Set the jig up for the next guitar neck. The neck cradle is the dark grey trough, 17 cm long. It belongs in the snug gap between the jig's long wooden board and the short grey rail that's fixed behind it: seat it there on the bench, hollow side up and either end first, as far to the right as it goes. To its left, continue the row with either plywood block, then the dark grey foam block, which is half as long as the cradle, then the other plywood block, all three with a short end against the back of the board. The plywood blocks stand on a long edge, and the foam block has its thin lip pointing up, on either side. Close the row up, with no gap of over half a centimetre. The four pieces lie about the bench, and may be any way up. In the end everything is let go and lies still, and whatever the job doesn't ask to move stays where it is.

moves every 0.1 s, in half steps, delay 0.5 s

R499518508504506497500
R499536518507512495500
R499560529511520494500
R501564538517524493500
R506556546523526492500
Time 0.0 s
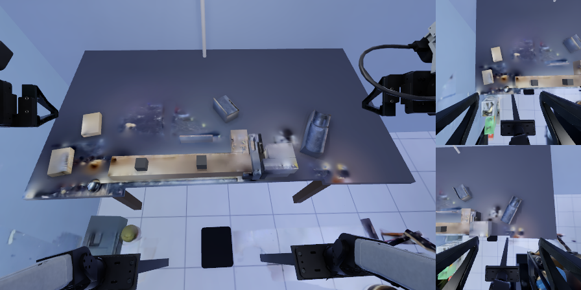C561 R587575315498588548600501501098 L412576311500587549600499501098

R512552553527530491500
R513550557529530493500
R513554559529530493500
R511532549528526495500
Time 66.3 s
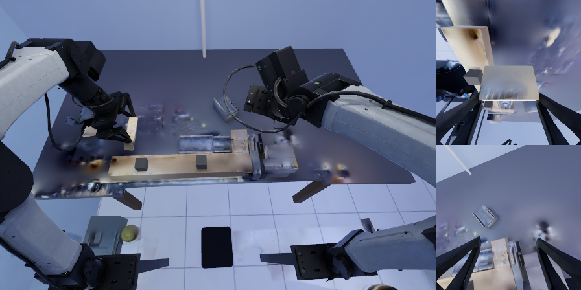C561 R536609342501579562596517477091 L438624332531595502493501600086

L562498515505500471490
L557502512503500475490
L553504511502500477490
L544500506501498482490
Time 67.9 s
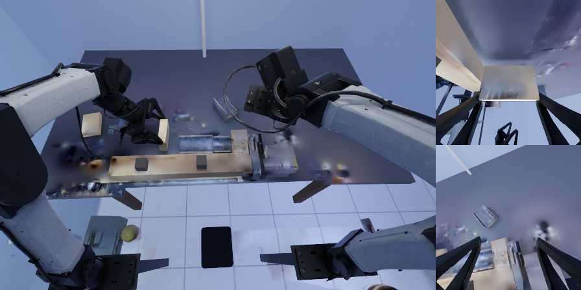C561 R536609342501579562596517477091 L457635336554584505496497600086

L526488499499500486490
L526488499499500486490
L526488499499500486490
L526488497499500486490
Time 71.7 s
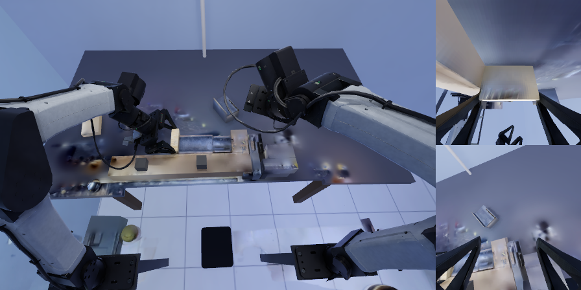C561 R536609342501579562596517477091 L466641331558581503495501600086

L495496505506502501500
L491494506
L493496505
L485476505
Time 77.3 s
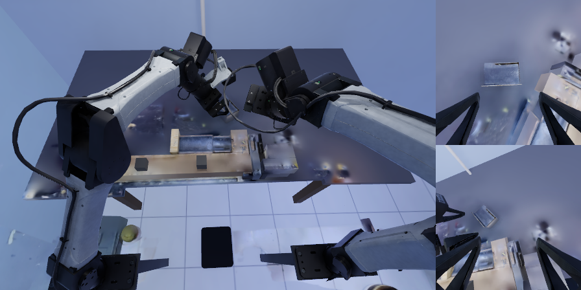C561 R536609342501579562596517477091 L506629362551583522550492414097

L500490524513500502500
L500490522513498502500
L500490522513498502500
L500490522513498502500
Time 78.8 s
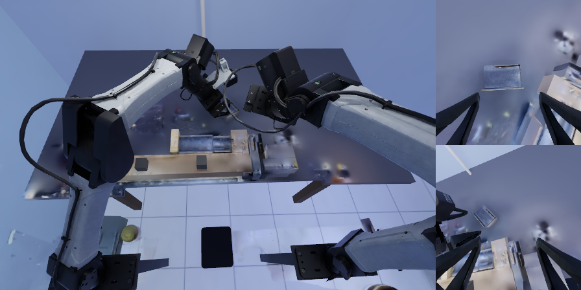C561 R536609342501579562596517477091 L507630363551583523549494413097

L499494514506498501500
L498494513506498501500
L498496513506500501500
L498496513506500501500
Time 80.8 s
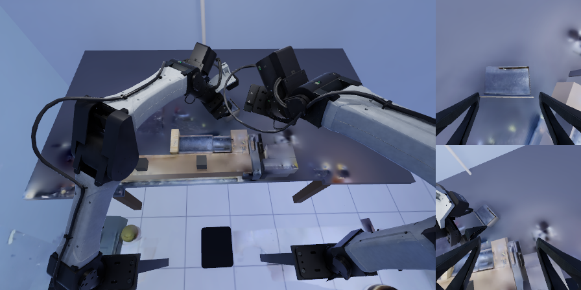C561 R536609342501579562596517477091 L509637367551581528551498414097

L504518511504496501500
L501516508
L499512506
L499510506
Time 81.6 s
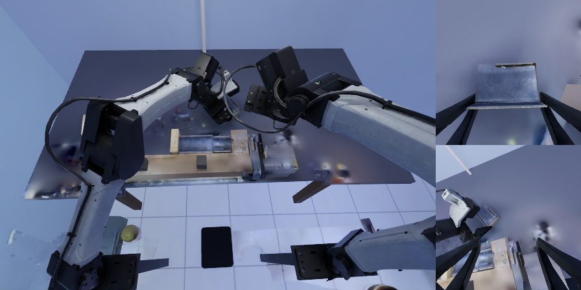C561 R536609342501579562596517477091 L510644367550582527551497414097

L499508504
L499508504
L499506504
L499506504
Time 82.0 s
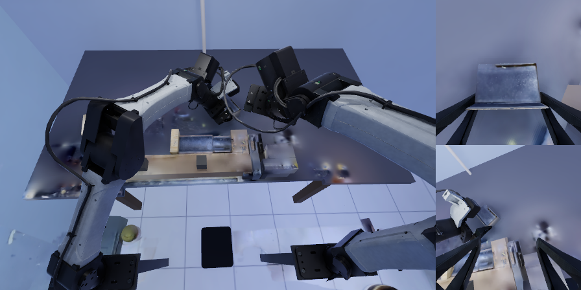C561 R536609342501579562596517477091 L510644367550582528551498414097

L499506504
L499506504
L499506504
L499506504
L500506502
L500506500
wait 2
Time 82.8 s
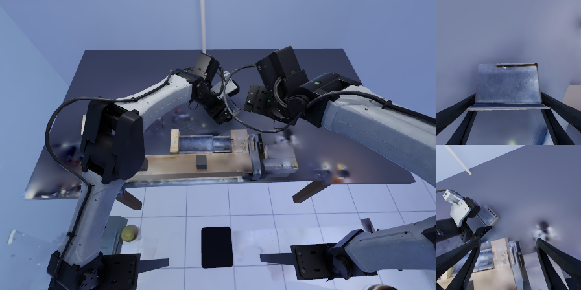C561 R536609342501579562596517477091 L510644367549582528552498414097

hold
hold
L500500500500500500460
L500500500500500500460
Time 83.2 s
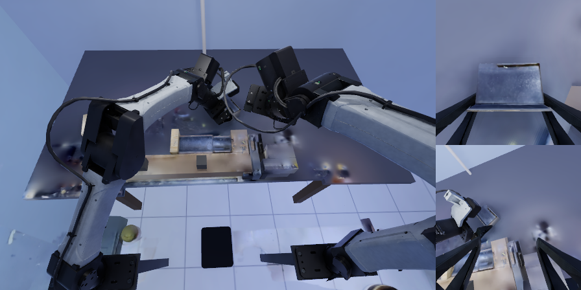C561 R536609342501579562596517477091 L510645368549582529552499415097

L500500500500500500460
L500500500500500500460
L500500500500500500460
hold
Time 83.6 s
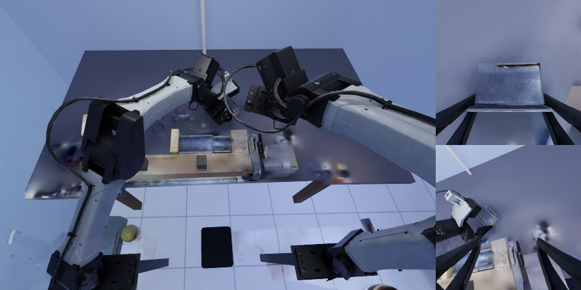C561 R536609342501579562596517477091 L510645368549582529552499415088

hold
L500476500
L500454500
L491414498500502500490
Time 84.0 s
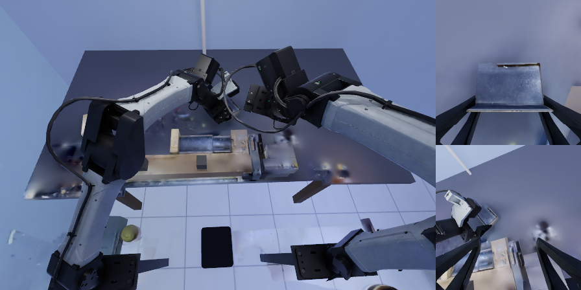C561 R536609342501579562596517477091 L510645368549582529552499415087

L487378494502506500490
L467354486502514502490
L450342471503522504490
L423344455503532506490
L431378458503526504490
L423378447505530503490
L427388446506534501490
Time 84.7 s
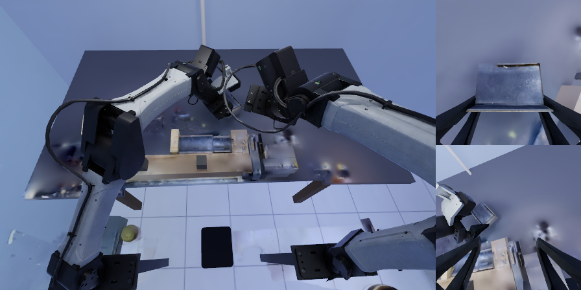C561 R536609342501579562596517477091 L510637368548583528552499414087

L424396441506538499490
L420400442508538499490
L440416452507530497490
L441434448506530497490
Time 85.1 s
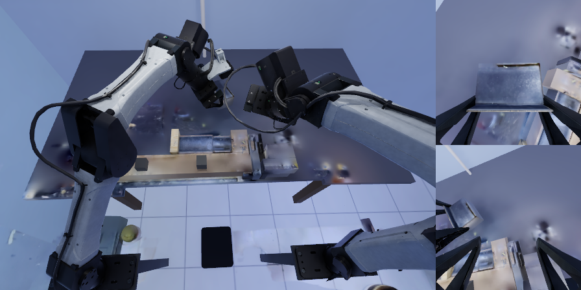C561 R536609342501579562596517477091 L501623365547585523544500410087

L438448442503532495490
L427454434501534496490
L442448450505526495490
L440452452507524493490
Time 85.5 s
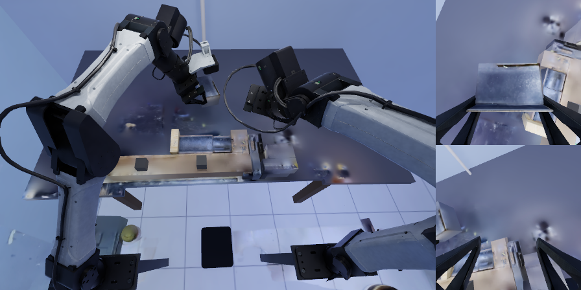C561 R536609342501579562596517477091 L490613360548586517531502405087

L441460446504526491490
L431472438502528491490
L448468453504524491490
L448478453504520491490
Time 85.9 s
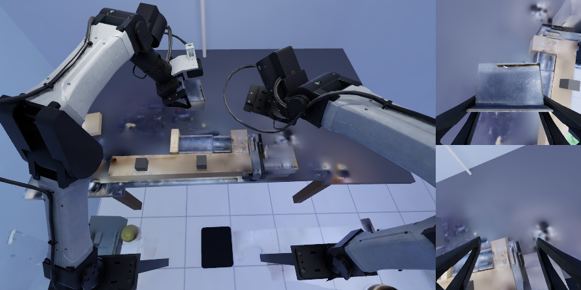C561 R536609342501579562596517477091 L479612354548587510520500402087

L454488452504520489490
L447500445502520489490
L460488463508516488490
L464496470510512490490
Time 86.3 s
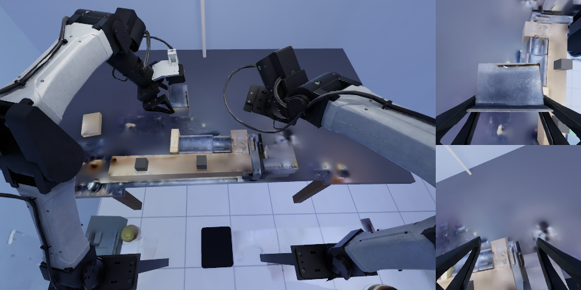C561 R536609342501579562596517477091 L468613349549587505512499401087

L470508471510510490490
L469522467508510488490
L478506480508508490490
L484508489510506490490
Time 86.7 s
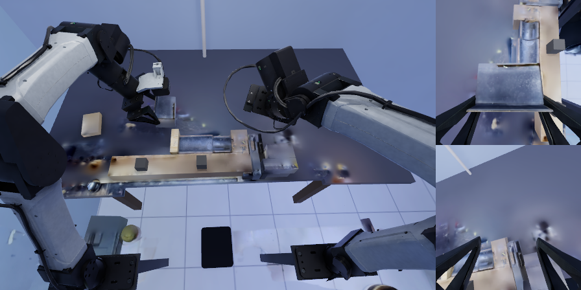C561 R536609342501579562596517477091 L458619342549587498505495400087

L493506493510504490490
L495516487508502490490
L496502491508500490490
L500494498508500490490
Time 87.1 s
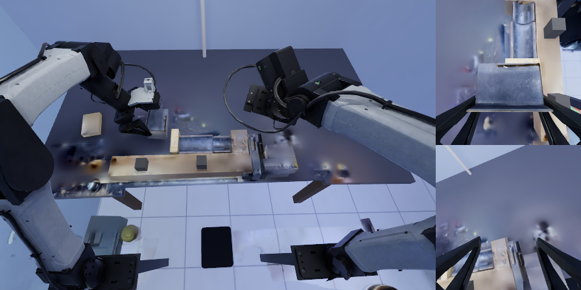C561 R536609342501579562596517477091 L453627338550587495502493400087

L502486502510502490490
L502488500508502490490
L503490493506502491490
L503484495504502491490
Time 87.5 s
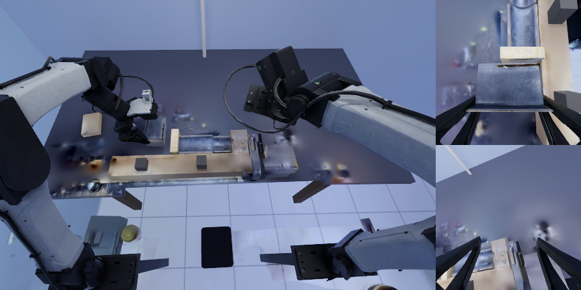C561 R536609342501579562596517477091 L450635336550587495501493400087

L503484495504502491490
L505484495504502491490
L505490493502502491490
L504490491502502491490
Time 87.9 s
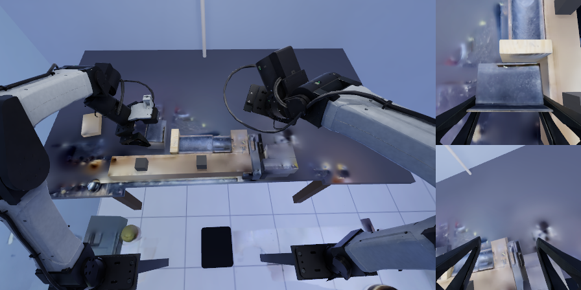C561 R536609342501579562596517477091 L450638336550587497501495400087

L505486493502502491490
L505482493501502492490
L505478493501502492490
L505478493501502492490
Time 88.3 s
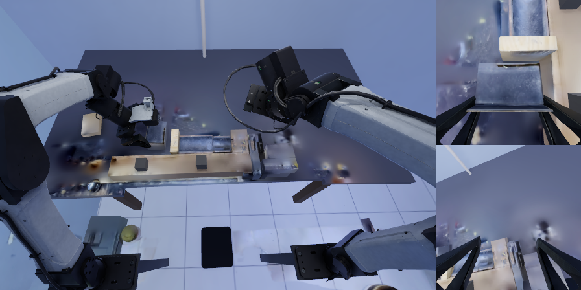C561 R536609342501579562596517477091 L450640336550587498501497400087

L505478493501502492490
L505478493501502492490
L504478491501502492490
L504478491501502492490
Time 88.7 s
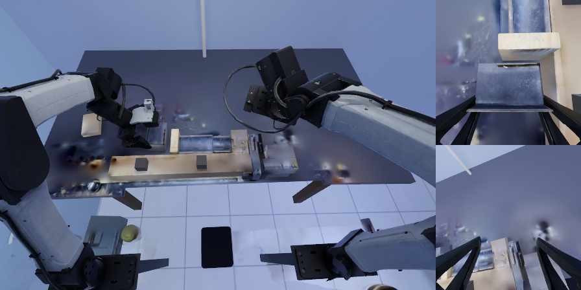C561 R536609342501579562596517477091 L450641336550587498501497400087

L504480491501500492490
L502480491499500492490
L502480491499500492490
L503478493501500494490
L503478493501500494490
L503480493501500494490
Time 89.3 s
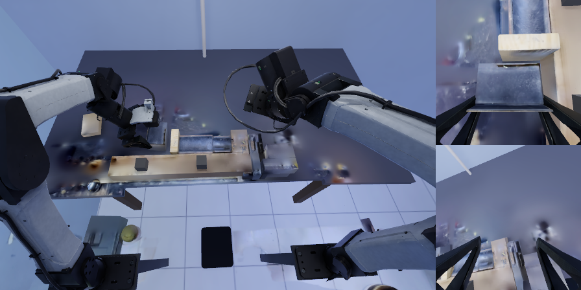C561 R536609342501579562596517477091 L450641336551586498501498400087

L503480493501500494490
L503480493499500494490
L503478493501500494490
L503478493501500494490
L503478493501500494490
L503478493501500494490
L503478493501500494490
L503480493
L503482493
L501488494
L501494494
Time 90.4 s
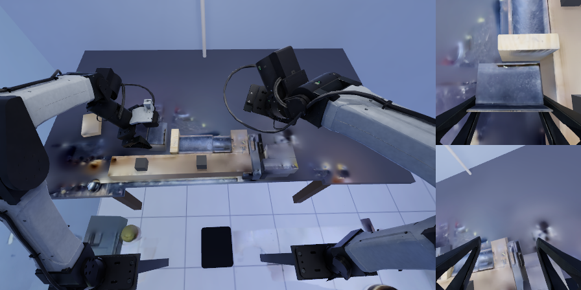C561 R536609342501579562596517477091 L450641336551586498501497400087

L501496494
L499496494
L504502491
L512510488
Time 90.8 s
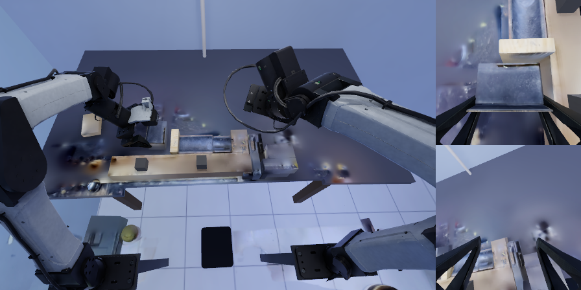C561 R536609342501579562596517477091 L450639336553585499501498400087

L517514485502498498490
L521514490
L526506499506498497490
L530500509508498499490
L530498511506498499490
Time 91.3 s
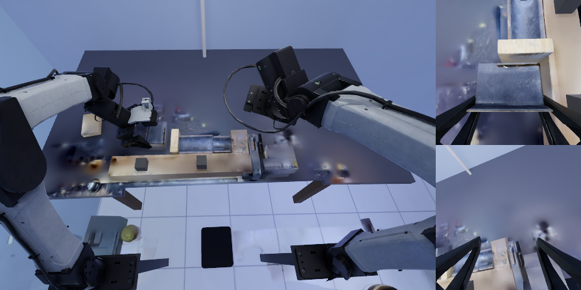C561 R536609342501579562596517477091 L450640335553585498501497400087

L528498509
L520496509
L513496506
L509500506
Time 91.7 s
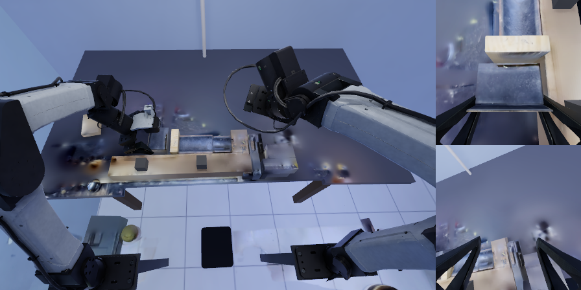C561 R536609342501579562596517477091 L452643332554584498501497400087

L509502506
L509506506
L511510504
L509512504
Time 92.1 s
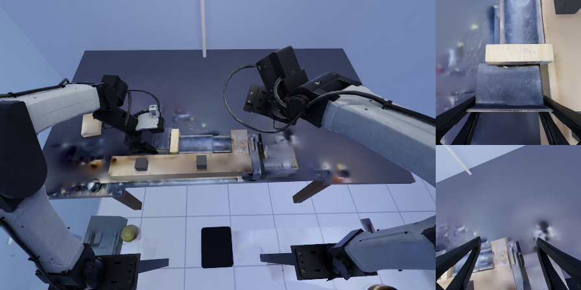C561 R536609342501579562596517477091 L455643332554584499502498400087

L509514504
L509512504
L509510504
L511508504500500500514
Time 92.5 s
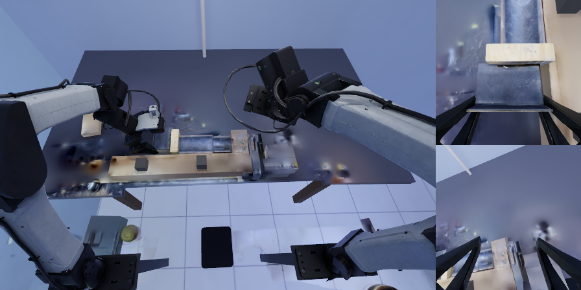C561 R536609342501579562596517477091 L455644332554584499502498400087

L511508504500500500512
L509508504500500500510
L508510501
L508510501
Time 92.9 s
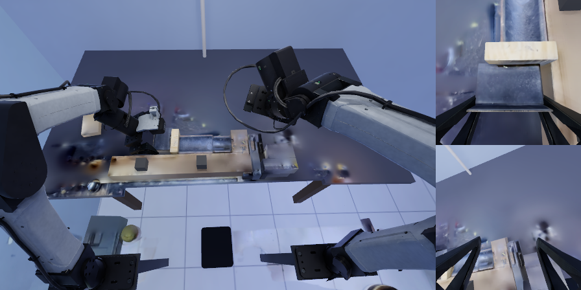C561 R536609342501579562596517477091 L455645332554584500502499400087

L508510501
L504508499
L500506498
L495504497
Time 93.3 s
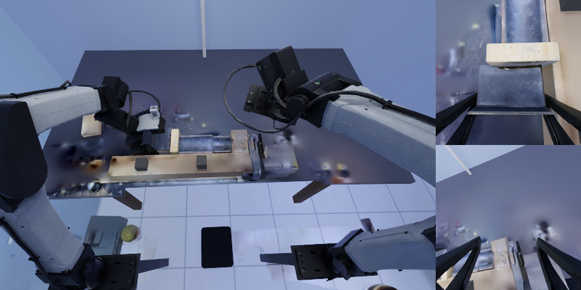C561 R536609342501579562596517477091 L455645333554584501502500400097

L493502497
L497500496494500499500
L497498496490500500500
L497496496486500501500
L500498498484500501500
L500504498482500499500
L499512494480500500500
L499512494478500500500
L499508494478500500500
L499506496480500500500
